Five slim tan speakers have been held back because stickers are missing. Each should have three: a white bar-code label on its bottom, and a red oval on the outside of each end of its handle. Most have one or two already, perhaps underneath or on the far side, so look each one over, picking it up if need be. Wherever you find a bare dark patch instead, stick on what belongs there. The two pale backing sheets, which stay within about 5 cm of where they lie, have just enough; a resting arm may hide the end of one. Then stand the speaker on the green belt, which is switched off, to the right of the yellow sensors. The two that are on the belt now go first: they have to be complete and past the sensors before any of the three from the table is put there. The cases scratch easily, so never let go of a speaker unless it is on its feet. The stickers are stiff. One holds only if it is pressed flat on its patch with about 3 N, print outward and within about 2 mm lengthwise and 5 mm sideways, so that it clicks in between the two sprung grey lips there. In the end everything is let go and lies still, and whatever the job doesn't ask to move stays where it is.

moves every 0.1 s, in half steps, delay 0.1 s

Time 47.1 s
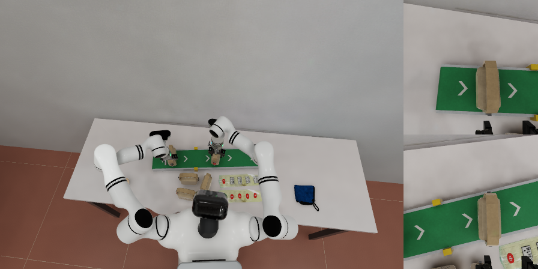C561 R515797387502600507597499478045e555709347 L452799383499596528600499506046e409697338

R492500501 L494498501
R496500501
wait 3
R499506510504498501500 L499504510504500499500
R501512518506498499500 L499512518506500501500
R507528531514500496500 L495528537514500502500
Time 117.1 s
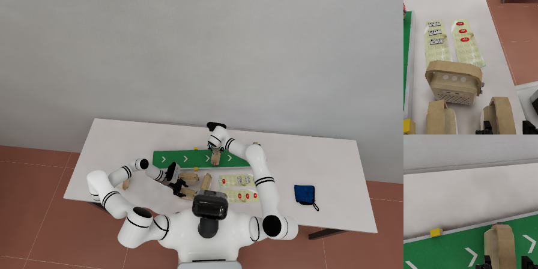C561 R516812401505596526598500480045e551715346 L474821345557581487481498402046e396726322

R502516502 L510512499
R500512502 L510510499
R500506502502500500460 L506506499500500500460
R500502502502500500460 L502502502500500500460
R500500500500500500468 L500500500500500500467
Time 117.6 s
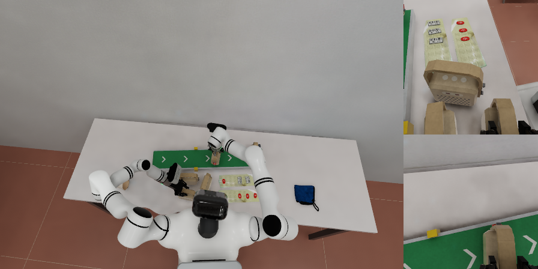C561 R516815402506596526598500480028e551717346 L475823345557581487481498402028e397728322

R500500502500500500479 L500500500500500500479
R500500502500500500479 L500500500500500500479
R500500500500500500479 L500500500500500500479
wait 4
R500496500 L500484500
R500492500 L500466500
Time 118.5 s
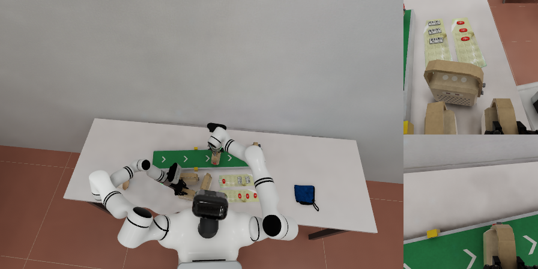C561 R517815402506596526598500480022e551717346 L475823344557581487481498402022e397727322

R500486500 L501442508500494498490
R498482502 L502430514498486498490
R498484502 L500440512498488498490
R500476502 L501450520493480497490
R502468502 L505454523489468496490
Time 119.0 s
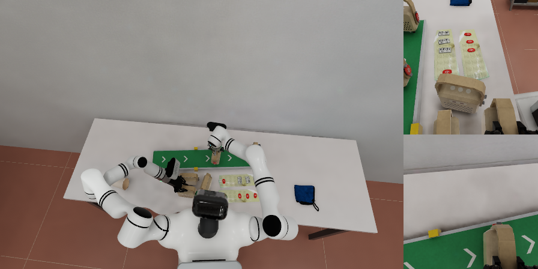C561 R517812401506596526598499480022e552715346 L476810346559580490490495401022e393719321

R513462504 L508456527489464494490
R525462504 L506460525487464494490
R541476504 L504462526487464492490
R551488505 L506460525489464492490
R555496504 L504462526487464492490
